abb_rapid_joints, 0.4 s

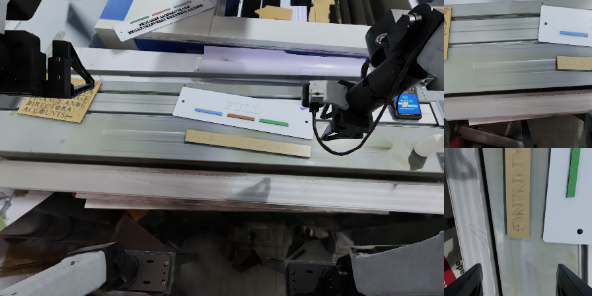R joints -4 100 83 -74 -14 -87, 318 -208 137, 1 25 -97, 99 -11 -2, 56. L joints 12 76 99 -85 7 12, 269 270 323, 49 -2 -87, -3 -100 1, 98. Camera 57 3 565, 42 4 -91, 5 -100 -3
T_ROB_R: MoveAbsJ [-3.7,99.5,83.1,-73.6,-14.4,-87.4], vmax, fine, tool0;
T_ROB_R: g_MoveTo 55.6;
T_ROB_L: MoveAbsJ [12.4,75.7,99.2,-85.0,7.0,12.2], vmax, fine, tool0;
T_ROB_L: g_MoveTo 98.2;

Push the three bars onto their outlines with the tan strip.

Stop;
